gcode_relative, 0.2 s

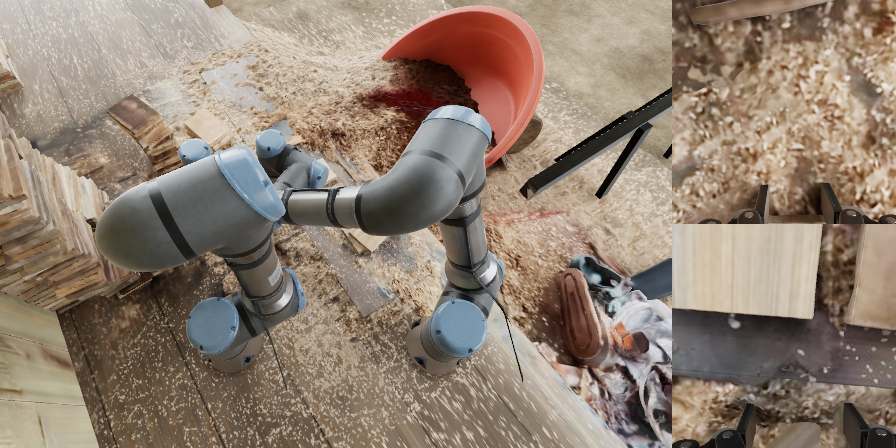R 411 179 -2, -2 3 -100, -78 -63 -1, 64. L 383 337 -5, -1 -3 -100, 99 -10 0, 42. Camera -181 16 984, 48 -2 -88, 1 -100 2

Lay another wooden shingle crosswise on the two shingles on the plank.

T1 G91 G1 X-0.7 Y0.3 Z0.2 A0.0 B0.0 C0.0 S50.5
T2 G91 G1 X-0.1 Y-0.4 Z0.0 A0.0 B0.0 C0.0 S42.3
